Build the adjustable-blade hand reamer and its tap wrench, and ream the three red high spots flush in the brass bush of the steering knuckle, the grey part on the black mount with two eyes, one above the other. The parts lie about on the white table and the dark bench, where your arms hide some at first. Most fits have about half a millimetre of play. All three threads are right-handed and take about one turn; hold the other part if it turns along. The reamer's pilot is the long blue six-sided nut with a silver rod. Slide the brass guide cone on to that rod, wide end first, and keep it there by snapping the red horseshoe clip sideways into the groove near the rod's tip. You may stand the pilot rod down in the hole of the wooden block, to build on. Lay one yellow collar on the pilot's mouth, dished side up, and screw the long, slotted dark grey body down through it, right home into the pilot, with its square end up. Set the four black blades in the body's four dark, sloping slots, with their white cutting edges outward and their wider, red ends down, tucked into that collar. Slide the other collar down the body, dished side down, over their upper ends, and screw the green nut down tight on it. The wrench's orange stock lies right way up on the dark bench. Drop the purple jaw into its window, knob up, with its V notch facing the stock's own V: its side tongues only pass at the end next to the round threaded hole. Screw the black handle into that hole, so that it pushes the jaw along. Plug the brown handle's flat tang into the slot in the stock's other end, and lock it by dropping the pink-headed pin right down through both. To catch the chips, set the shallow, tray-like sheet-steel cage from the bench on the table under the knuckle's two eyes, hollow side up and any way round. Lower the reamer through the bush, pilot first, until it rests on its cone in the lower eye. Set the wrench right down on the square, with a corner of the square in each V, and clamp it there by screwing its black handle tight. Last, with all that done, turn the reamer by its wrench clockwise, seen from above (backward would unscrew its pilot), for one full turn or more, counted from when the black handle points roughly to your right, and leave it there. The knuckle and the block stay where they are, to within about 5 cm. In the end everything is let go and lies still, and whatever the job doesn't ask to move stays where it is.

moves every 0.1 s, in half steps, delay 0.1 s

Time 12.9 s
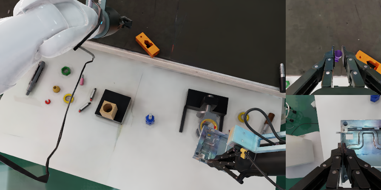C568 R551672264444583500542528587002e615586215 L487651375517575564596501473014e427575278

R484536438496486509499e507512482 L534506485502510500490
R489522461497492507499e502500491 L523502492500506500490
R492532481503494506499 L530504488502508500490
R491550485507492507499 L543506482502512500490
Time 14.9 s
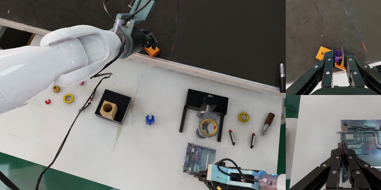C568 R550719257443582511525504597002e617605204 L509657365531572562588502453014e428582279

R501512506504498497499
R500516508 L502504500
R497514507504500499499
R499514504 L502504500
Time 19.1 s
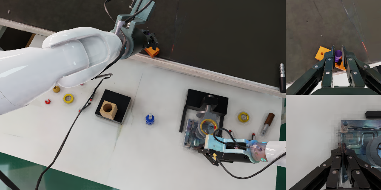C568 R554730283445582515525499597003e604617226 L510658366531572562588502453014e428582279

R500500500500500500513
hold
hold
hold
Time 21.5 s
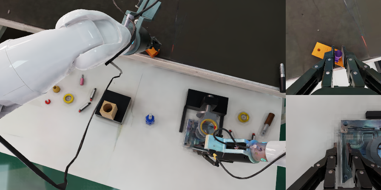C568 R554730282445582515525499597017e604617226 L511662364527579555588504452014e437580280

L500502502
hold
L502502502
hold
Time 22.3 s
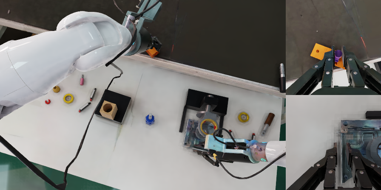C568 R554730282445582515525499597017e604617226 L511662364528578556587504452014e436580280

L495504497507500493490
L495504497
L498504498
L498504498
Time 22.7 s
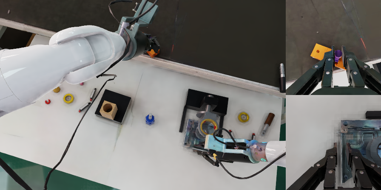C568 R554730282445582515525499597017e604617226 L511662364531574559588502452014e431583280

L498504498
L498504498
L498504498
L498504498
L498504498
L498504498
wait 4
L498504498502500498490
L498508498
L498514498502500498490
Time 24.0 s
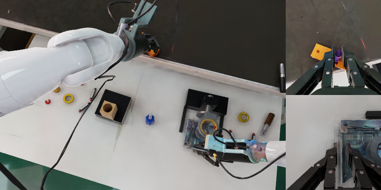C568 R554730282445582515525499597017e604617226 L511662364532573560588501452014e429583279

L497520496
L497522494
L497524493
L494530491
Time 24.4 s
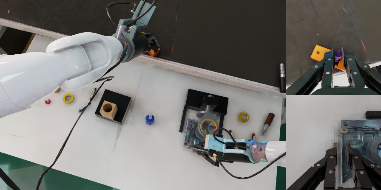C568 R554730282445582515525499597017e604617226 L511662365533571562588501452014e428585279

L494528489
L492530487
L492530487
L489530486
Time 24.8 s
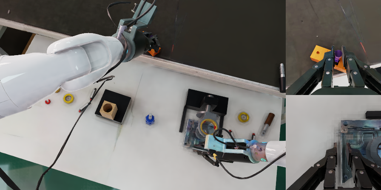C568 R554730283445582515525499597017e604617226 L512661366534571562588501452014e428585279

L489530486
L489530486
L489530486
L489530486
L491530485
L492530487
L490530488
L489530486
L489530486
L489530486
R511486496 L489526486
R521470494 L489522486
R529460494 L489518486
R531458492 L490514488
R535456489 L492508489
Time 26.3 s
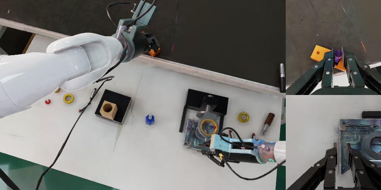C568 R558724282445582515525499597017e606613224 L511662366533571562588501452014e428585279

R535456489 L494502491
R530456486 L495498493
R523456483 L497494494
R523454479 L502484500
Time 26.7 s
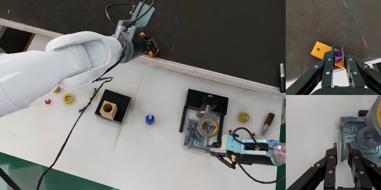C568 R563715280445582515525499597017e610607221 L510663364532574560588501452014e428584279

R522452476 L507476503
R520452474 L509480504
R520452474 L509484504
R514452479 L509486502
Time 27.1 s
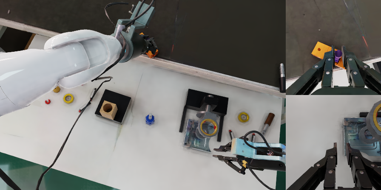C568 R566705275445582515525499597017e614601215 L509662364531574560588501453014e428583279

R508452486502502502500 L509486502
R488452510507500505539 L509486502
R471452530512500508539 L509486502
R464456533512500510528 L507488503
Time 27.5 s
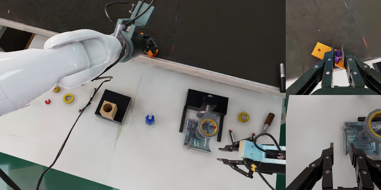C568 R566695275443580517525497597038e616597210 L509662364532574560588501453014e428583279

R466460533510500510509 L504494501
R462458538510500512500 L502496502
R457456543512500512500 L502498502
R472474526507502507500
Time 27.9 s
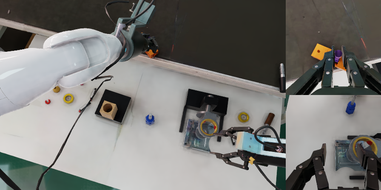C568 R558686282437574524526491596056e617597210 L510661364532573560588501452014e428583279

R469482528507502507500
R461482542510504510500
R457480543510502512500
R455492541508504511500
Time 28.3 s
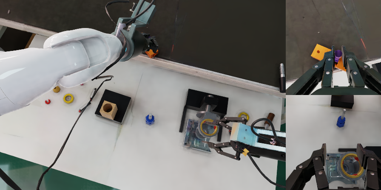C568 R551681290433568530529486595056e616599211 L510661364532573560588501452014e428583279

R452502550508506509500
R446504551508506511500
R464502533505504507500e492528510
R465504531503504507500
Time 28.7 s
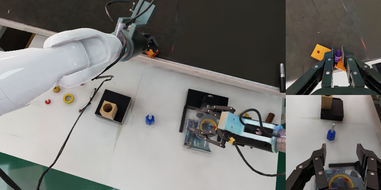C568 R542680300430561537534482592056e615603213 L510661364532573560588501452014e428583279

R457508543506506509500
R448508550506508511500
R463504531503506507500
R461504532503506507500
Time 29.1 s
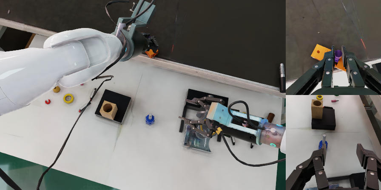C568 R535681309428555543540481590056e612609216 L510661364532573560588501452014e428583279

R456502547504510509500
R448504548504510511500
R448504547504510511500
R446504549502512512500
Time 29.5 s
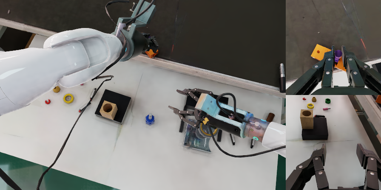C568 R527682319429549550547481586056e609614219 L510661364532573560588501452014e428583279

R445504551502512512500
R461502532501508508500
R464502527501508508500
R466502535501510508500
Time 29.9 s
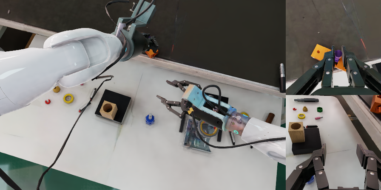C568 R519682328430543557555483581056e605620222 L510661364532573560588501452014e428583279

R463504531501508508500
R468502524501506506500
R475502519499506504500
R485500509
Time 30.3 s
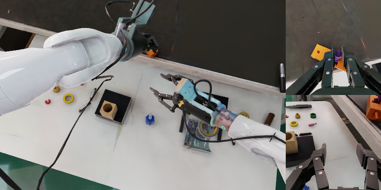C568 R513682334432539562561485578056e602624224 L510661364532573560588501452014e428583279

R487502507500502502500
R488502512
R484502511500502502500
R488500510501504504500
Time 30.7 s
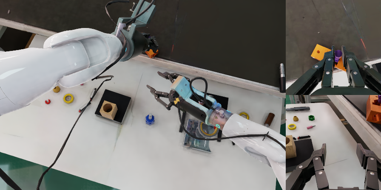C568 R511682336432538563563486576056e600625225 L510661364532573560588501452014e428583279

R487502508
R485502507498502502500
R491500508
R494500503
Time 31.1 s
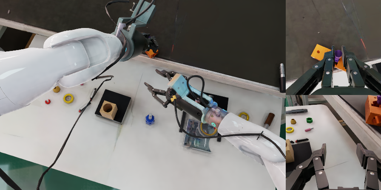C568 R509683338433537564565487575056e598626226 L510661364532573560588501452014e428583279

hold
hold
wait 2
L498502498502502500490
L495504497502504502490
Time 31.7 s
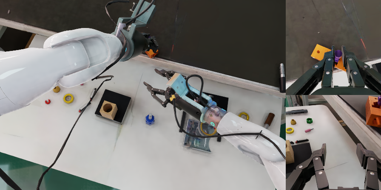C568 R508683338433537564565487575056e598626227 L511660364532573560588501452014e428583279

L491508498502504502490
L493508497502506502490
L493506497
L496504499
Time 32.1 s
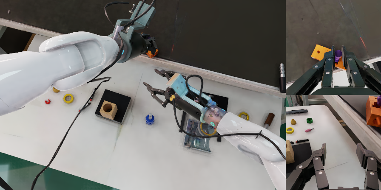C568 R508683338433537564565487575056e598626227 L510661364534572561586503449014e426584279

L500504498
L500504498
L498504498
L498504498
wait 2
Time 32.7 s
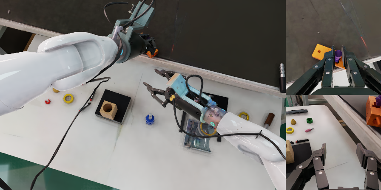C568 R508683338433537564565487575056e598626227 L510661364534572560586503449014e425584279

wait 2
L500502500498500500490
L500504498496500501490
hold
L502500500
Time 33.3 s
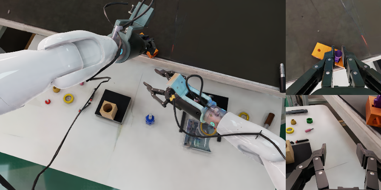C568 R508683338433537564565487575056e598626227 L509662363534573559586502448014e425584279

L500502500
hold
L498504500
hold
L500504502
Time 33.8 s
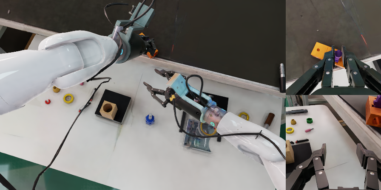C568 R508683338433537564565487575056e598626227 L509663363534573559586502448014e426584279

hold
L498504502
hold
hold
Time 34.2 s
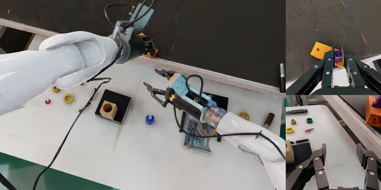C568 R508683338433537564565487575056e598626227 L510663363534573559586502448014e426585279

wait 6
L500504500
L500506498
L500510498
L499514496498502500490
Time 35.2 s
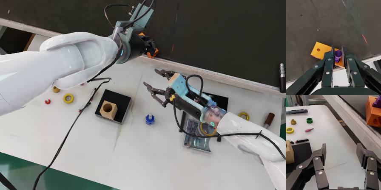C568 R508683338433537564565487575056e598626227 L509664363534573559586502448014e425585279

L499518496
L498516498
L500510500
hold
